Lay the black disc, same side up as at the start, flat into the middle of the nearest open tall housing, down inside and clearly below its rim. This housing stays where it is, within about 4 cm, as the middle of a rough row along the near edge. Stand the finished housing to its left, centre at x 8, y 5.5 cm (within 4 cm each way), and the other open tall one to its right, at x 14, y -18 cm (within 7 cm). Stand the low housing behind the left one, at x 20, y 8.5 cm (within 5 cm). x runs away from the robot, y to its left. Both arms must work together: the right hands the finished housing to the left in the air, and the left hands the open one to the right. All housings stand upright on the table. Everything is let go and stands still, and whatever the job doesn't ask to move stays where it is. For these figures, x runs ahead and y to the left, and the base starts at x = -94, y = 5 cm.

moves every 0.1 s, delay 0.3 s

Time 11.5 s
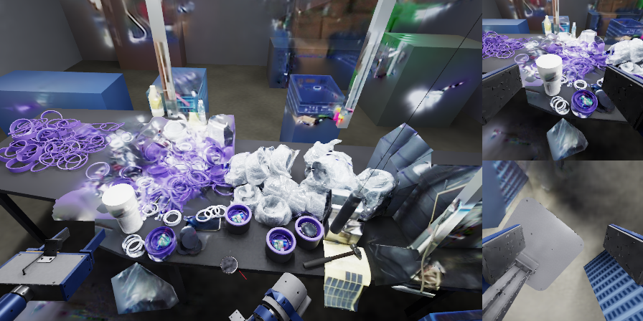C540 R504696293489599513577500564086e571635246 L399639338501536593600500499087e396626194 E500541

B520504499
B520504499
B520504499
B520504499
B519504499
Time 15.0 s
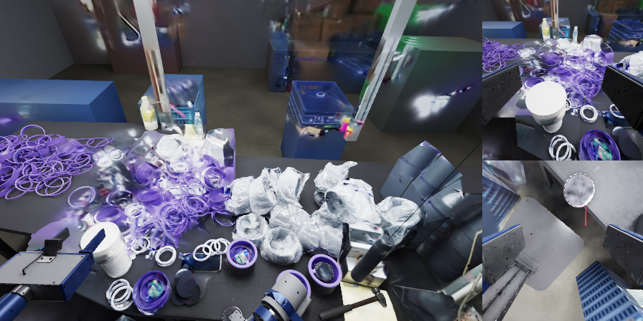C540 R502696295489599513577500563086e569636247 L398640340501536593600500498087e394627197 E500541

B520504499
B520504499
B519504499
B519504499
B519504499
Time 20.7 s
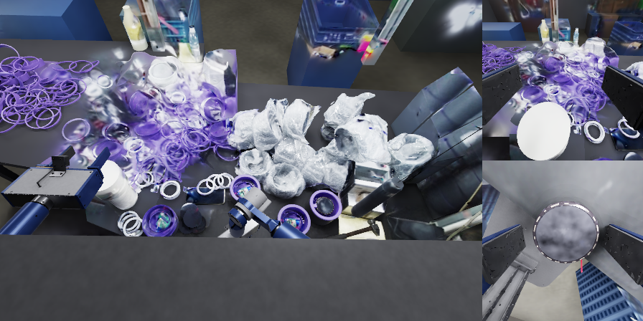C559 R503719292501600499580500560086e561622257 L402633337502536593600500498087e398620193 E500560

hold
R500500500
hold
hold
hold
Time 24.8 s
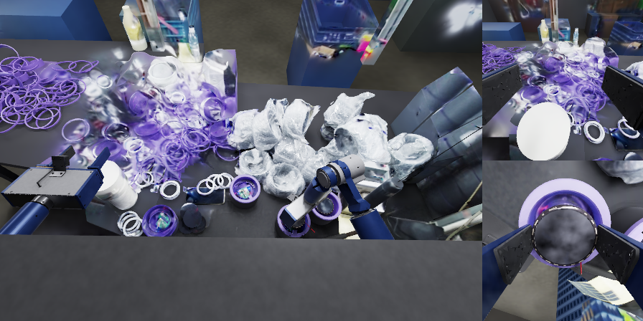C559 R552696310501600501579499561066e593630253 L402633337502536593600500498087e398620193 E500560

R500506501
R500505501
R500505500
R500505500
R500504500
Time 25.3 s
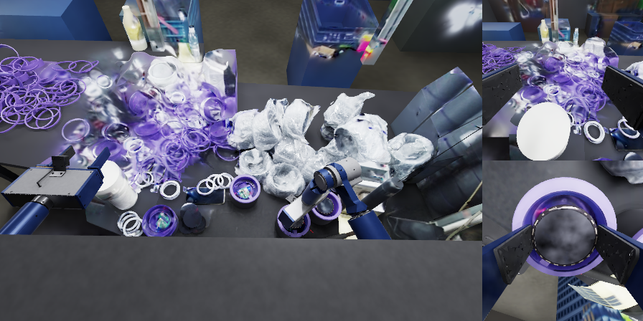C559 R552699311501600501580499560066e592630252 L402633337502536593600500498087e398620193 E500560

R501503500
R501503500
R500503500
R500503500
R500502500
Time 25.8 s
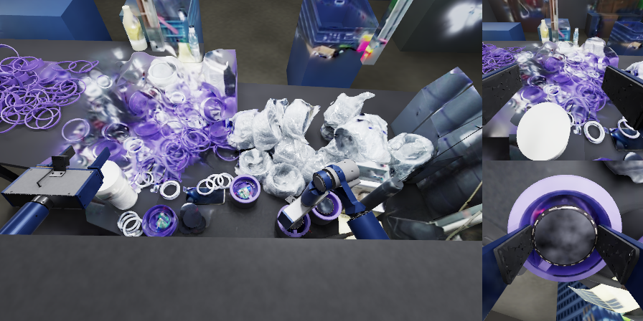C559 R552701311500600501580499561066e592630252 L402633337502536593600500498087e398620193 E500560

R500502500
R500502500
R500503500
R500502500
R500502500
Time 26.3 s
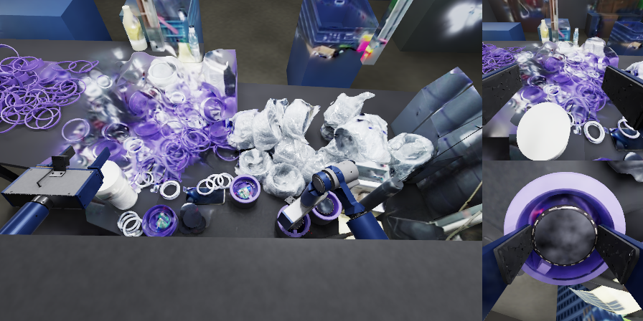C559 R552702311501600501580499560066e592630252 L402633337502536593600500498087e398620193 E500560

R500502500
R501502500
R500502500
R500502500
hold
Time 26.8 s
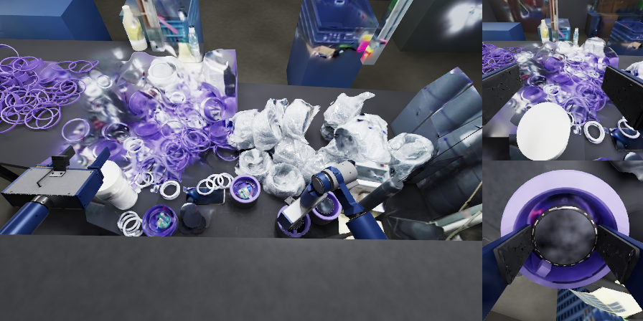C559 R552703310501600501580499561066e592630251 L402633337502536593600500498087e398620193 E500560

hold
hold
hold
R500501500500501500514
R500501500500501500506
R500491500
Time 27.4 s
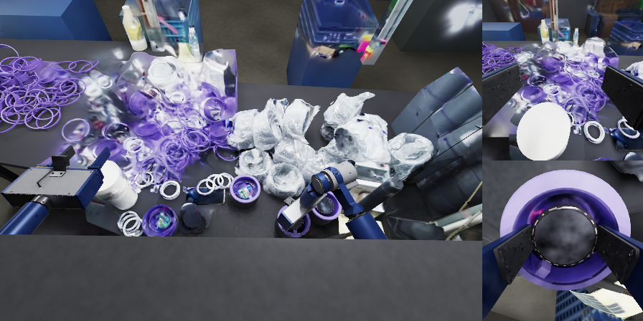C559 R552703311500600501579499561066e592630251 L402633337502536593600500498087e398620193 E500560

R500482500
R500471500
R500463500
R500477501
R500494501
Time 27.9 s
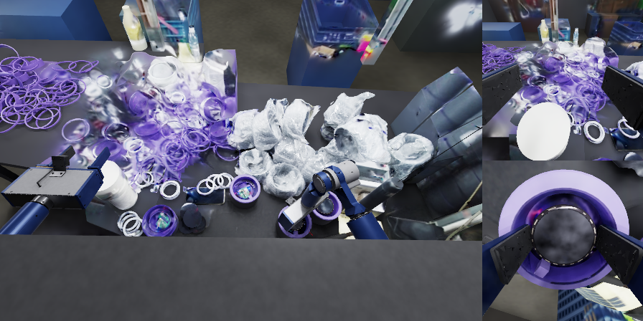C559 R553698309501600499580500560069e592630252 L402633337502536593600500498087e398620193 E500560

hold
hold
hold
hold
hold
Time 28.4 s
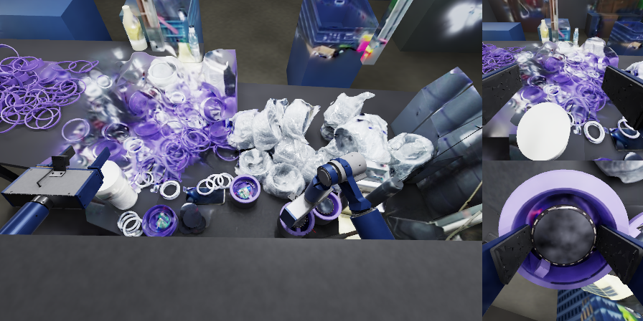C559 R552692309501600500580499561069e592630253 L402633337502536593600500498087e398620193 E500560

R500501500
R500502500
R500502500
R500502500
R500503500
R500503500
R500502500
R500502500
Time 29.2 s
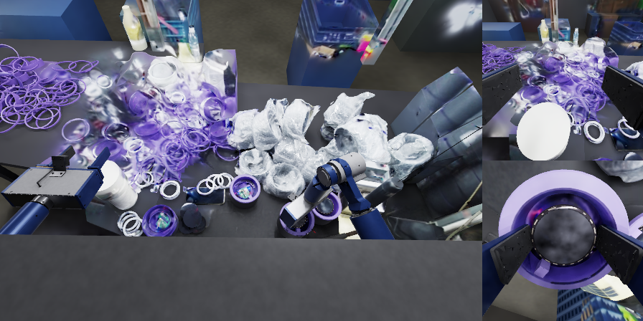C559 R552693309501600500580499560069e592630253 L402633337502536593600500498087e398620193 E500560

R500503500
R500503500
R500503501
R500502501
R500502500
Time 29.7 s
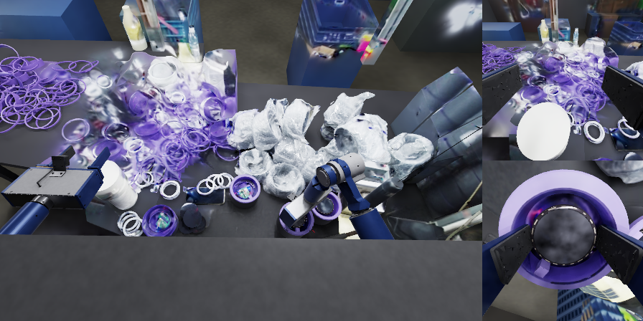C559 R552694310501600500580499560069e592630253 L402633337502536593600500498087e398620193 E500560

R500503500
R500503500
R500502500
R500502500
R500503500
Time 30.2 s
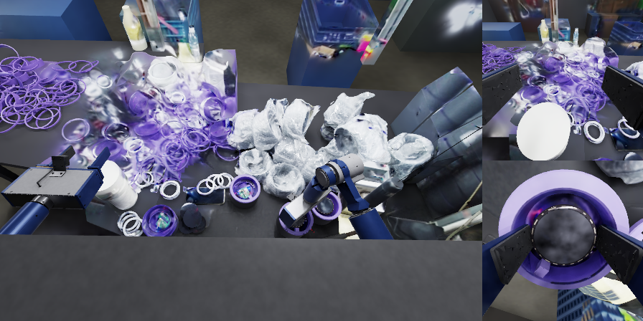C559 R552695310501600500580499560069e592630253 L402633337502536593600500498087e398620193 E500560

R500503500
R500503500
R500502500
R500501500
R500502500
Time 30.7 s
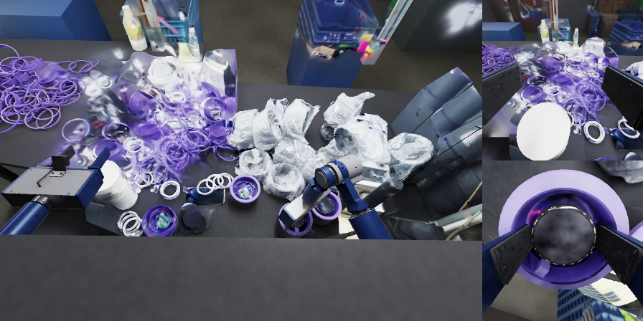C559 R552696310501600500580499560069e592630253 L402633337502536593600500498087e398620193 E500560

R500503501
R500503500
R500502500
R500502500
R500502500
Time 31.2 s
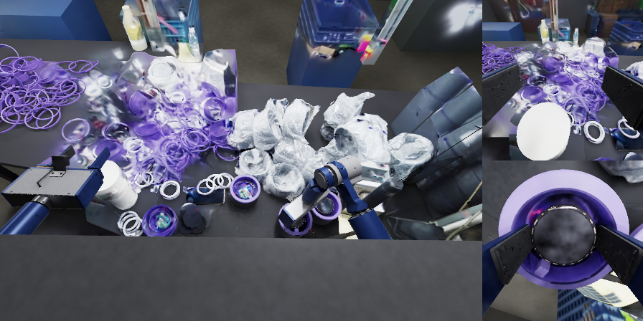C559 R552697310501600500580499560069e592630253 L402633337502536593600500498087e398620193 E500560

R500503500
R500503500
R500502500
R500502500
R500503500
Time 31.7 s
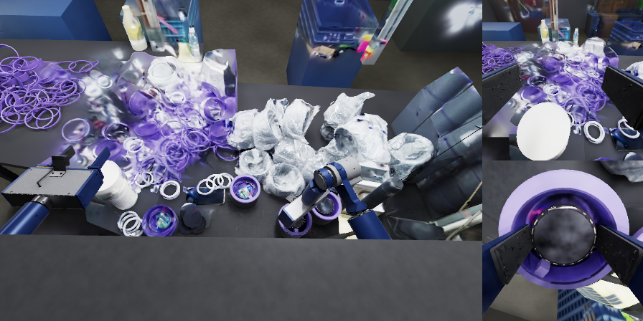C559 R552699310501600500580499560069e592630252 L402633337502536593600500498087e398620193 E500560

R500503500
R500502500
R500502500
R500503500
R500503500
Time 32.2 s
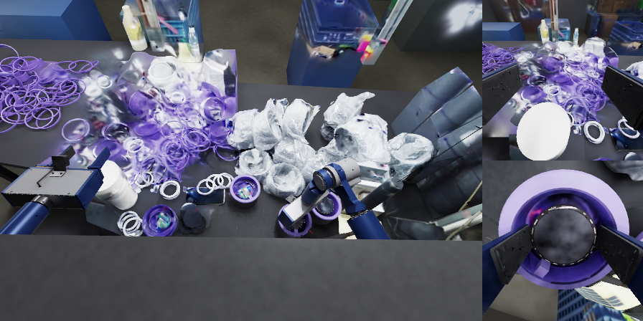C559 R552700310501600500580499560069e592630252 L402633337502536593600500498087e398620193 E500560

R500502500
R500502500
R500502500
R500503500
R500503500
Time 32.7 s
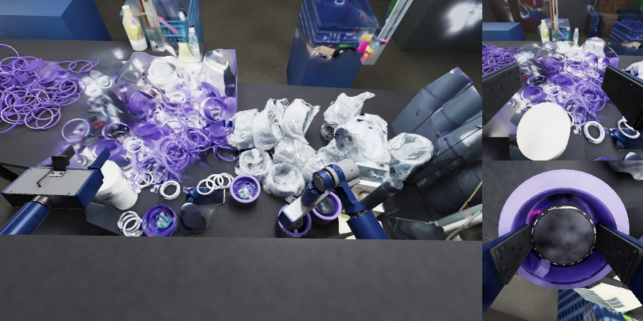C559 R552701310501600500580499560069e592630252 L402633337502536593600500498087e398620193 E500560

R500502500
R500502500
R500503500
hold
hold
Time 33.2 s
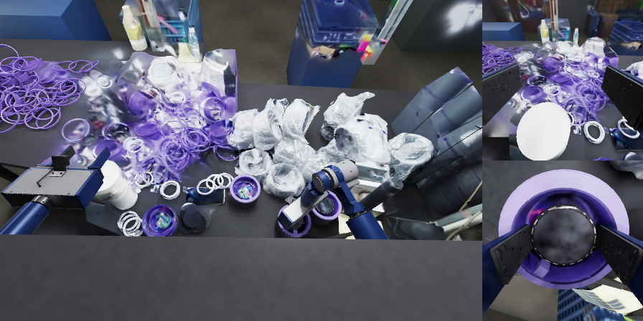C559 R552702310501600500580499560069e592630252 L402633337502536593600500498087e398620193 E500560

R500502500
hold
R500501500
R499502500
hold
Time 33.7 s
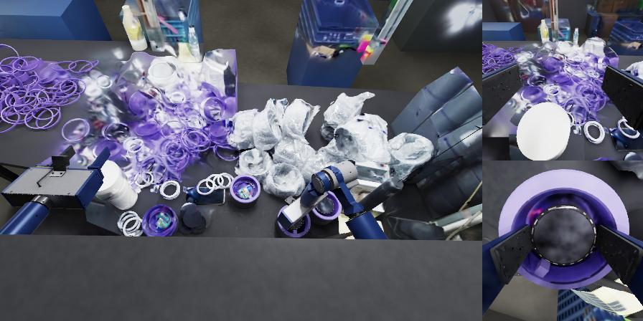C559 R553703310501600500580499560070e592630252 L402633337502536593600500498087e398620193 E500560

R500501500
R500502500
hold
R500500500
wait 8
R501499499
R501497498
R501489498
R501481499
R500487500
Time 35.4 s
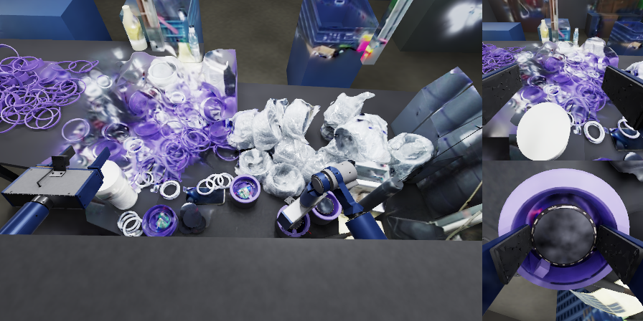C559 R552703311501600501580499560069e592630251 L402633337502536593600500498087e398620193 E500560

R500496500
hold
hold
R500485500
R500470500
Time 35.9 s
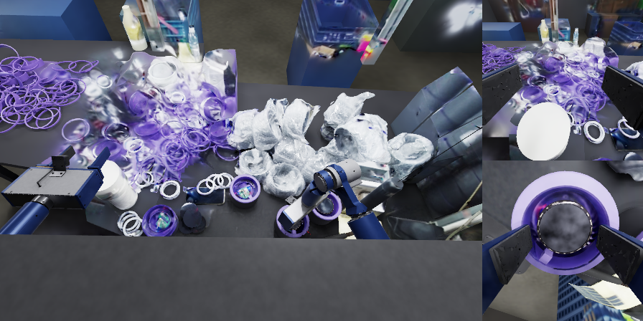C559 R552699309500600500580500561070e592630252 L402633337502536593600500498087e398620193 E500560

R500479501
R500495500
hold
hold
hold
R503501501500497500500e505499501
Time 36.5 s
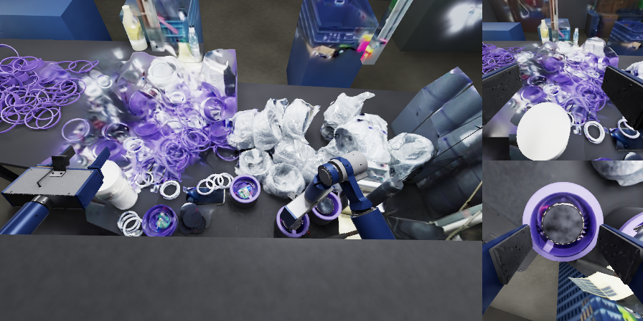C559 R552691310500600501580499561070e595629254 L402633337502536593600500498087e398620193 E500560

R511504504501489501500e519498503
R521508506502480502500e538495505
R531510506503473502500e552490507
R538509504502469502500e560484508
R543506502501469502500e562478508
R544502501501472502500e559473506
R540500498501477502500e552472504
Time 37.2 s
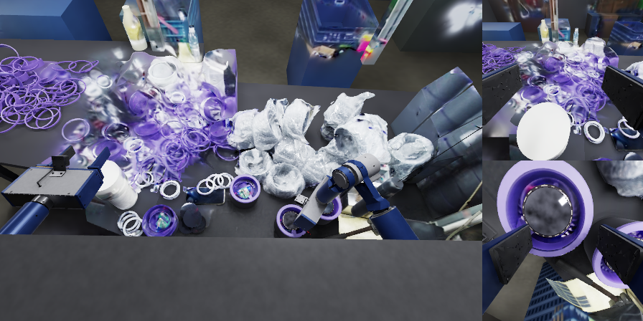C559 R563695311496600503550500587070e612625255 L402633337502536593600500498087e398620193 E500560

R533498497500483502500e540475502
R521497498500490501500e523484501
R509498500500496500500e508494501
hold
hold
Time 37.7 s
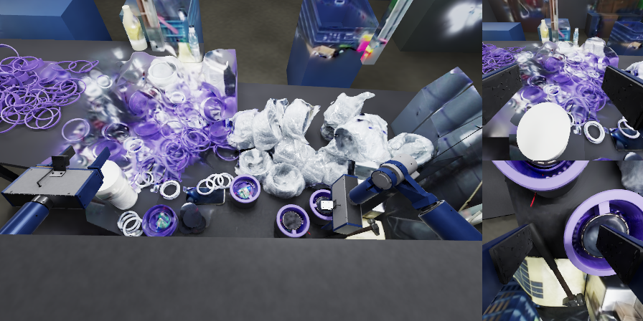C559 R582695311492600501514500599070e635615257 L402633337502536593600500498087e398620193 E500560

hold
hold
R500503501500500500460
R499506502500500500460
R499506503500500500480
R500506502500500500495
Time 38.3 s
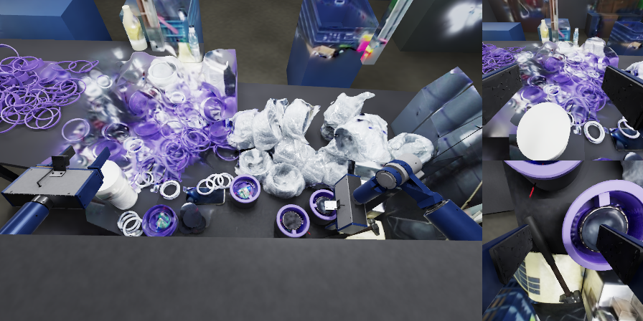C559 R582695311492600501513500599050e636613258 L402633337502536593600500498087e398620193 E500560

R500506500
R500505500
R500504500
R500504500
R500504500
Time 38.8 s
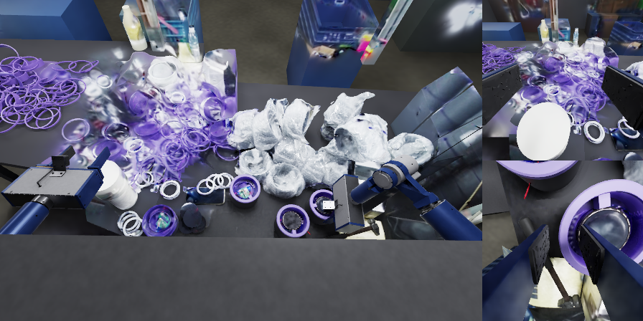C559 R581698312492600501513500599031e635614258 L402633337502536593600500498087e398620193 E500560

R500504500
R500503500
R500503500
R500503500
R500502500
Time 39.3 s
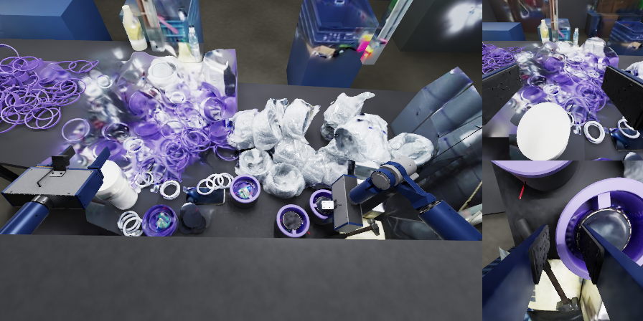C559 R581699313492600502514499599031e634615258 L402633337502536593600500498087e398620193 E500560

R500502500
R500503500
R500503500
R501502500
R500502500
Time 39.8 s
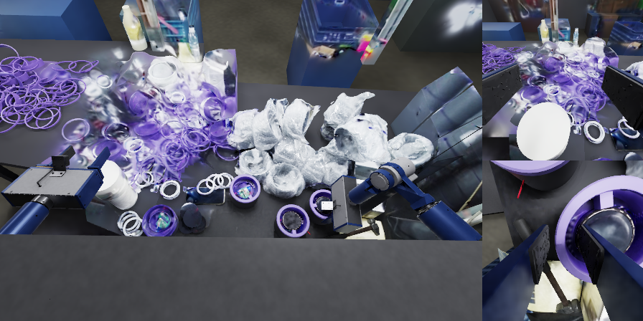C559 R581701313492600502514499599031e634615257 L402633337502536593600500498087e398620193 E500560

R500502500
R500502500
R500502500
hold
hold
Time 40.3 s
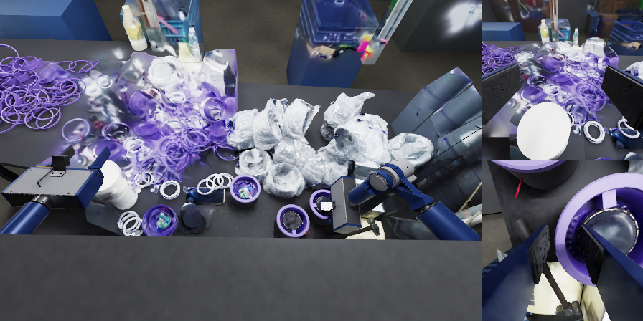C559 R582702313492600502514499599031e634615257 L402633337502536593600500498087e398620193 E500560

hold
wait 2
R500501500500500500469
R500501500500500500469
R500500500500500500489
R500500500500500500489
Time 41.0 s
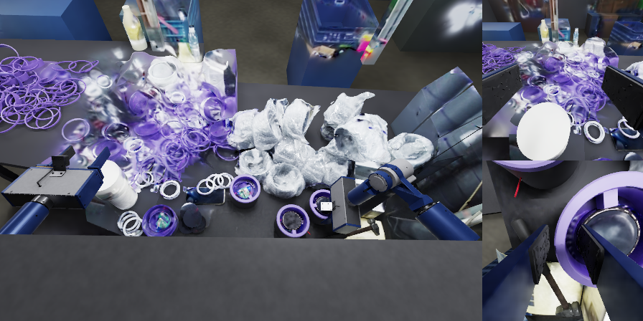C559 R582702313492600502514500599012e634615257 L402633337502536593600500498087e398620193 E500560

R500500500500500500489
R500492500
R500485500
R502473500500496500490
R504463500500493500490
R504459500500492500490
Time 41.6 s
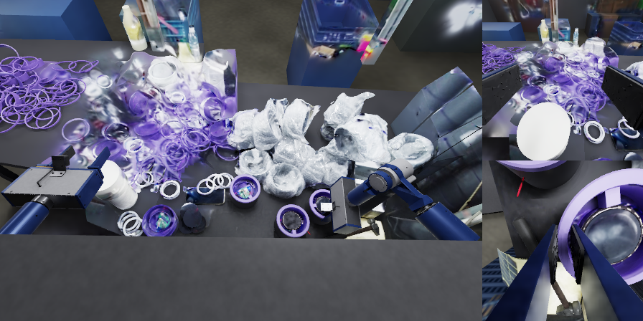C559 R581700311492600501513501599012e635614258 L402633337502536593600500498087e398620193 E500560

R505459500500492500490
R496462498500490500490
R486465495500489500490
R489480497500494500490
R497494500
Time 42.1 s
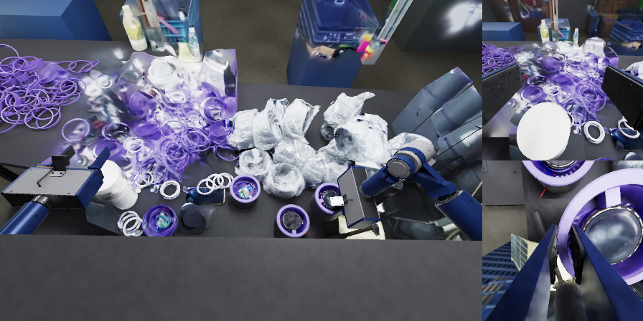C559 R583680311492600499499501600012e640609262 L402633337502536593600500498087e398620193 E500560

hold
hold
hold
hold
hold
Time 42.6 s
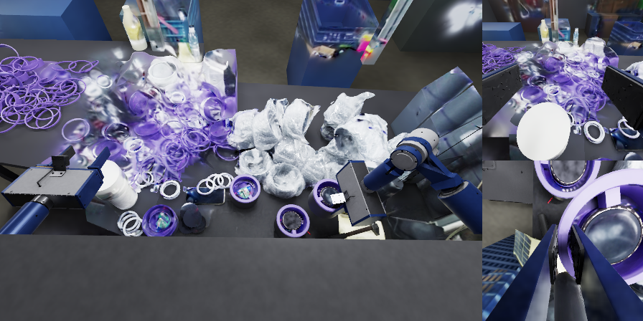C559 R579675310492600498493501600012e638608266 L402633337502536593600500498087e398620193 E500560

R493500498500498500490e496502502
R473498494499494502490e485507510
R449495489497489504490e469511519
R431489485496484504490e455512528
R422483481498480503490e444509534
R423477480500477502490e440503535
R431474481502476500490e439496533
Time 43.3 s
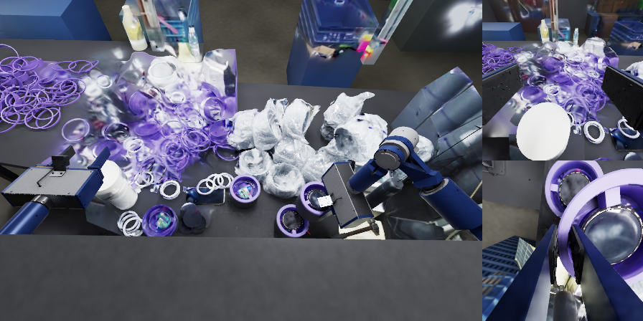C559 R561673306489599493479505598012e627610273 L402633337502536593600500498087e398620193 E500560

R443474483504478498490e444492529
R459478487505482498490e455490521
R477486493504489499490e474492512
R491495497502496499490e490497505
R498499500
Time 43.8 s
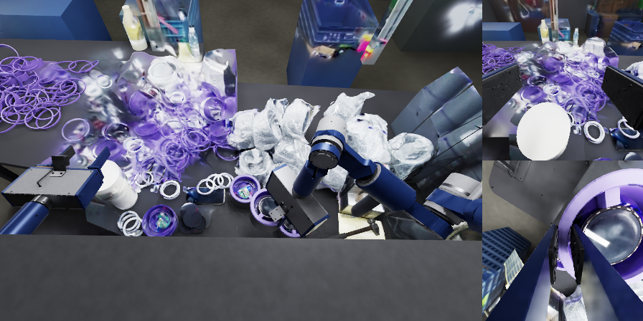C559 R528661296492599492442501581012e602610287 L402633337502536593600500498087e398620193 E500560

hold
hold
hold
L505504501499501499500e501502502
L520515504496502497500e504506509
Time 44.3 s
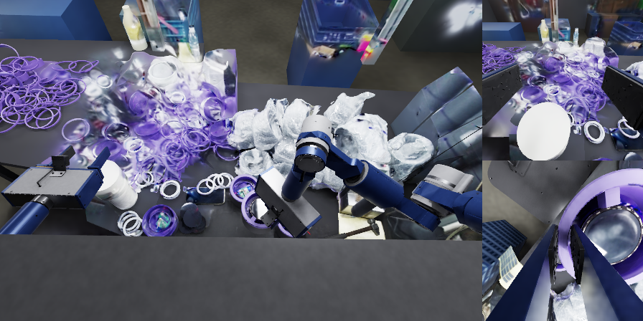C559 R527661296494600494439501579012e597609290 L402633337502536593600500498087e399621195 E500560

L541527507492505494500e509513519
L563534509488509492500e513517529
L585535507486513492500e517520538
L603529502485517494500e519520545
L615521494485522496500e522518551
L618511484487526500500e523514554
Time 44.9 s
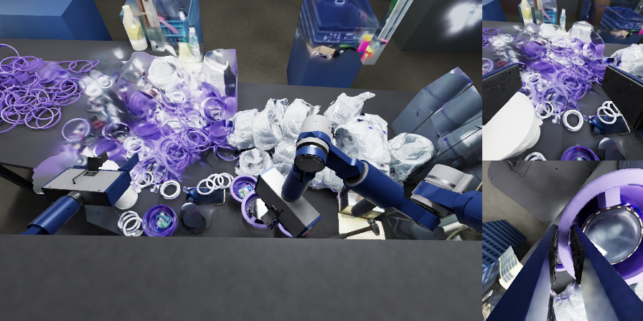C559 R527661296494600494439501579012e597609290 L428648339518550585598489486087e403626206 E500560

L612501473490528504500e524509555
L598495466493529509500e523505554
L580493463496528512500e523500551
L560492464499525513500e520497545
L541493469501520513500e516495537
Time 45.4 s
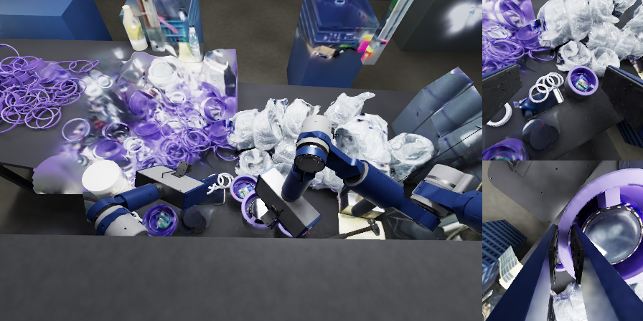C559 R527661296494600494439501579012e597609290 L487654328548569554583484446087e414632230 E500560

L525495478502515511500e512495527
L513497488502509507500e508496516
L505499496501503503500e503499506
hold
hold
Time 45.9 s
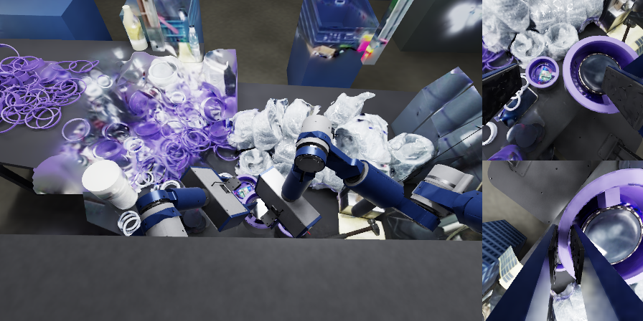C559 R527661296494600494439501579012e597609290 L507651314549579538562499422087e422631248 E500560

hold
hold
L501503501500500500460
L503506502500500499460
L503505502500500499468e512500481
L503505502500500500482e518499477
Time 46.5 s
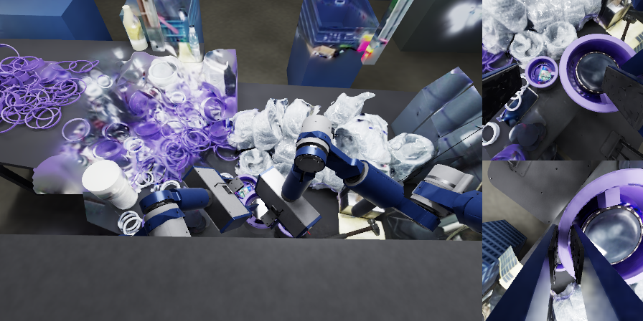C559 R527661296494600494439501579012e597609290 L507652313548579538562500421066e424631248 E500560

L504507501499500500492
L505508503
L505507504e513497486
L504506503e517497482
L504506501
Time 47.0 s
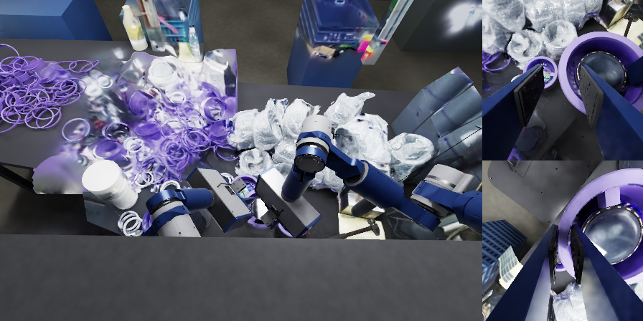C559 R527661296494600494439501579012e597609290 L509655315548579537561500421036e428631243 E500560

L503505502
L503504502e510497490
L502504502e513496486
L503504501
L503503501
